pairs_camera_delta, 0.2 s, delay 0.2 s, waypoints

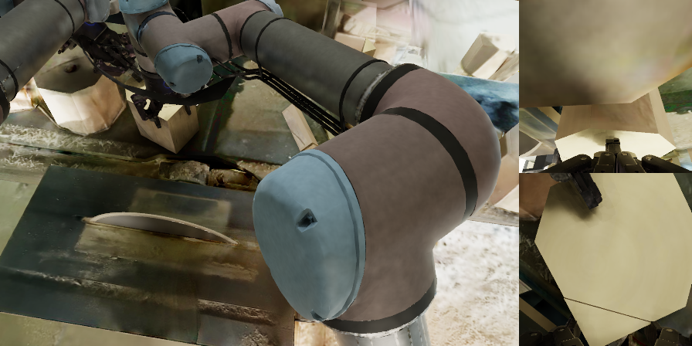R -196 -127 829, -5 49 87, 86 -42 29, 68. L -279 -226 848, 67 60 44, 39 -79 47, 1. Camera 760, 5 -50 -87

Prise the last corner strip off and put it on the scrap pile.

R: position x=-2 y=+9 z=-12 rotation rx=+3.3 ry=-0.5 rz=+0.5 grip=-40 | L: position x=+0 y=+0 z=-1 rotation rx=-0.1 ry=+0.1 rz=+0.2 grip=-1
